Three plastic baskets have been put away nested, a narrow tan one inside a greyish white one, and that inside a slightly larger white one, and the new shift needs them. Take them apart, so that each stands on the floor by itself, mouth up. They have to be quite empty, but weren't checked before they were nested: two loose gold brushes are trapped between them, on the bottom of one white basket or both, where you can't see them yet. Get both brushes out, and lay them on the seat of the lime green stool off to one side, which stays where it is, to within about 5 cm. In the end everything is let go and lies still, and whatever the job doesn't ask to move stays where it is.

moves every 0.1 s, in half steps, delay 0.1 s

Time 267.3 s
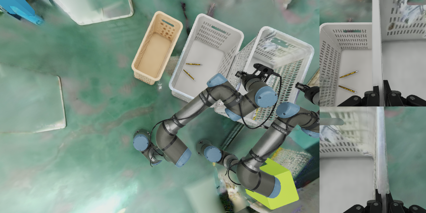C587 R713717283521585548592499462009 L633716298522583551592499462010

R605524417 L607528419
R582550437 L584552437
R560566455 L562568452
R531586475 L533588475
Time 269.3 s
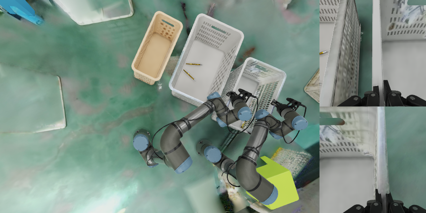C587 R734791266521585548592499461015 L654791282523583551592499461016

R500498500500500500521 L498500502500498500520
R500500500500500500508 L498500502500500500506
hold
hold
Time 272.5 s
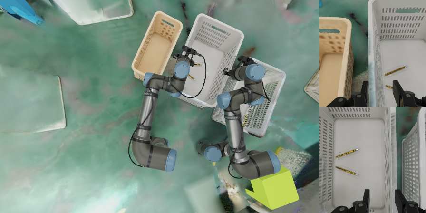C587 R624754306508598518592500462042 L554762338523583551592499461041

R369484546489500506500 L370500574
R394488536490500503500 L371500572
R417490529492500503500 L375500571
R460496514 L397500558500500500540
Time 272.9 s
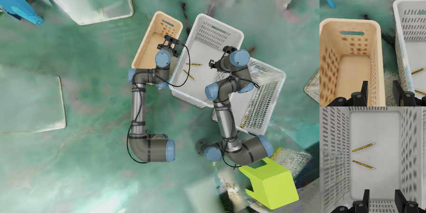C587 R601751314505599511593500462042 L527762352523583551592499461041

R481500507 L420500546500500500540
L459502524498500500540
L483502511498500500531
L500502500500500500518
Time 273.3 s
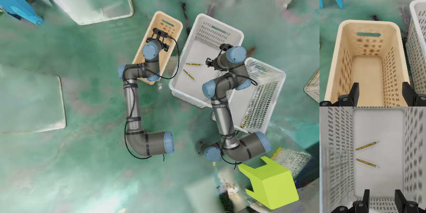C587 R599751315504599510593500462042 L517762358523583551592499461075

L502502500500500500505
hold
hold
hold
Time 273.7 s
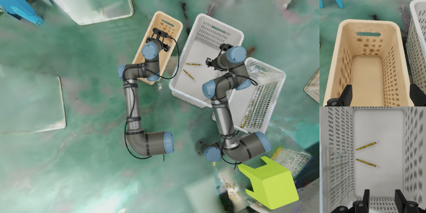C587 R598751315504599510592500462042 L517762358523583551592499461087

hold
R496528503500488500500
R493554507500478502500
R487594510499460504500
R486612512499452506500
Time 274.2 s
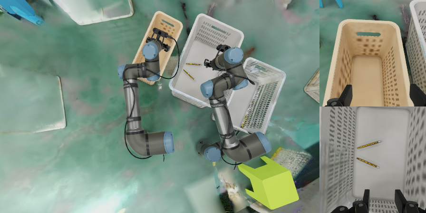C587 R597758316502599510596501471042 L517762358523583551592499461087

R486632514497444507500
R486632516499444506500
R485634518499444506500
R484638517499444504500
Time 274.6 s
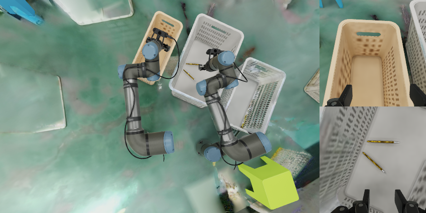C587 R594782319495600508600505505042 L517762358523583551592499461087

R484638517497444505500
R484638517497444505500
R484636517497444507500
R484638517497444507500
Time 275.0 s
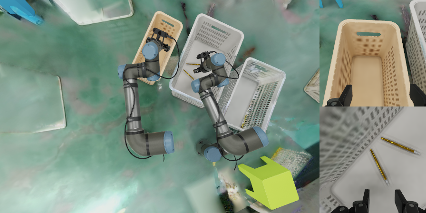C587 R590810323489599503589509544042 L517762358523583551592499461087

R486630516499446506500
R486620514499450506500
R491588509499462504500
R493566507498474502500
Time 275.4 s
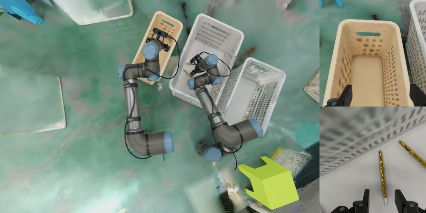C587 R587832325485599498570512570042 L517762358523583551592499461087

R499532504500488500500
R501512504
hold
hold
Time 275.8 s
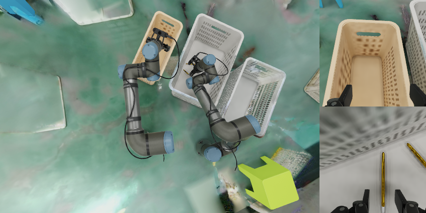C587 R587836326485599497567513573042 L517762358523583551592499461087

R502526500500500500486
R500554500500500500486
R500576498500500500487
R500578498
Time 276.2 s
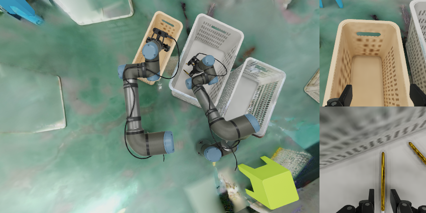C587 R587842326485599497567513574028 L517762358523583551592499461087

R500564498
R500550500
R500530500
R500524500
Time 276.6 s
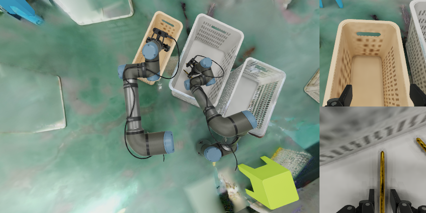C587 R587853326485599497567513574027 L517762358523583551592499461087

R500514500500500500472
R500510500500500500472
R500500500500500500473
R500500500500500500490
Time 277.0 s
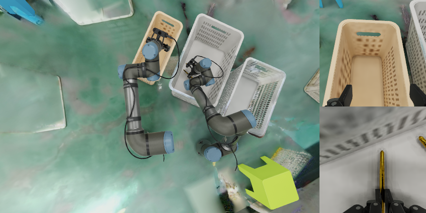C587 R587855326485599497567512574008 L517762358523583551592499461087

R503484495500500500493
R502484500500500500493
R502486498500500500493
hold
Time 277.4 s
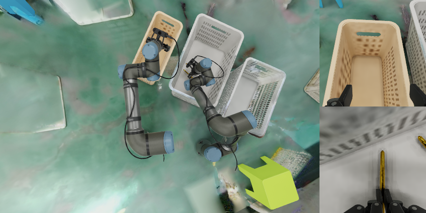C587 R587854325485599497567513574008 L517762358523583551592499461087

hold
hold
R502466502
R502436502
R500388502
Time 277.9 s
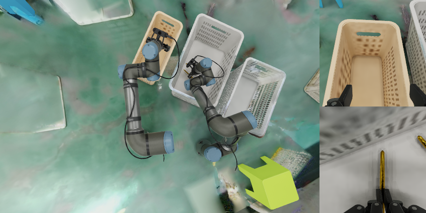C587 R587851325485599496567513573008 L517762358523583551592499461087

R500366502
R500346502
R500346502
R500346500
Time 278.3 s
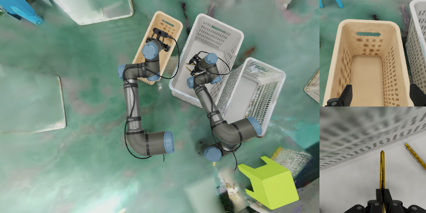C587 R587823325485599496567513574008 L517762358523583551592499461087

R500346500
R500348500
R500346502
R502346500
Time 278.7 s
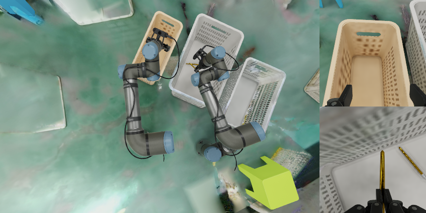C587 R587799325485599496567513574008 L517762358523583551592499461087

R504346497
R524354484
R545362475
R582396451502498500493
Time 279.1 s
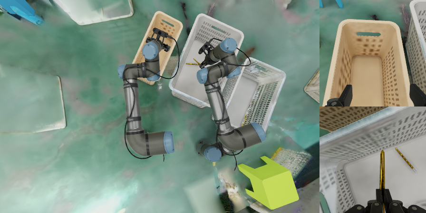C587 R590771323485599496567513574008 L517762358523583551592499461087

R604420438
R624462423
R626482422502498498493
R630498420
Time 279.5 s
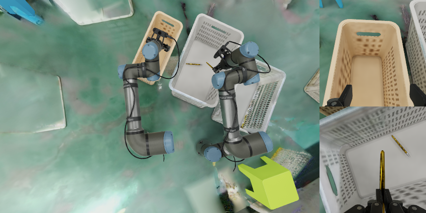C587 R611758310485599497566512574008 L517762358523583551592499461087

R630498422502496498493
R630500420
R630500420502496500493
R630500420
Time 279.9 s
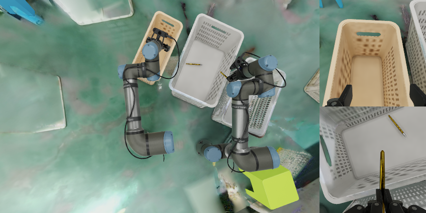C587 R632758297486599498564511576008 L517762358523583551592499461087

R630500420502498498493
R630500420
R629500418502498498493
R630502420502496500493
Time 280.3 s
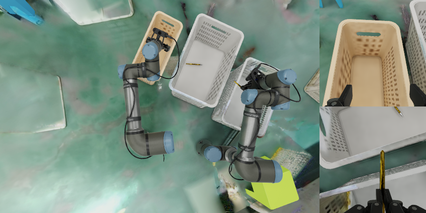C587 R656759283487599498564510577008 L517762358523583551592499461087

R629502418
R630502420502498498493
R629500418
R629500418502496498493
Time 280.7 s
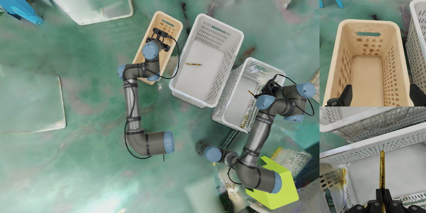C587 R680759268488599499562508578008 L517762358523583551592499461087

R629500418
R630502420
R630502420502498500493
R622502411
